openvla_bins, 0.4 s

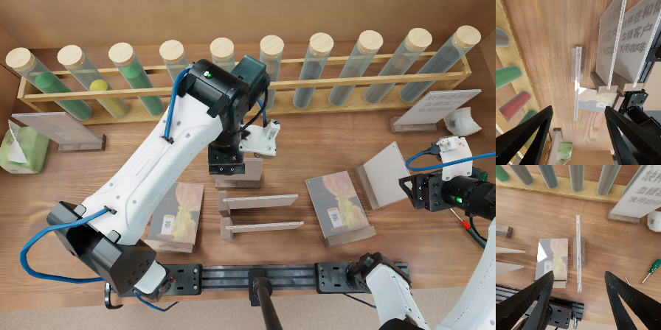R 366 31 580, -11 -17 98, 98 -20 8, 71. L -41 -20 592, -1 32 95, 3 95 -32, 72. Camera 786, 0 -31 -95

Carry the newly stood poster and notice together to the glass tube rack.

128 128 132 128 128 128 198 129 129 132 128 129 128 197
